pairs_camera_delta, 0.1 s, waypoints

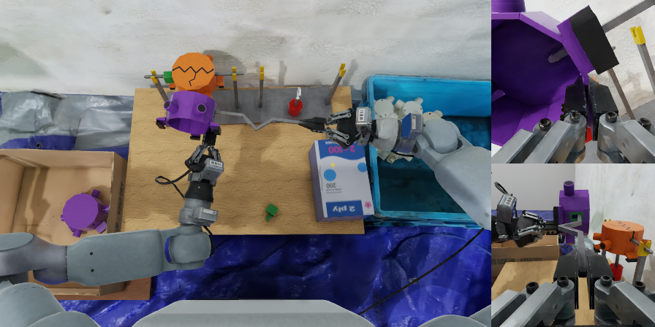R 134 -95 803, -98 -14 10, 16 -96 22, 7. L -84 -94 846, 14 -96 22, 89 22 40, 4. Camera 1184, -2 -28 -96

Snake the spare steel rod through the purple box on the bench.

R: position x=-13 y=+1 z=-1 rotation rx=+0.2 ry=+0.1 rz=-0.2 grip=-7 | L: position x=+0 y=+0 z=+0 rotation rx=-0.3 ry=+0.0 rz=-0.1 grip=-4
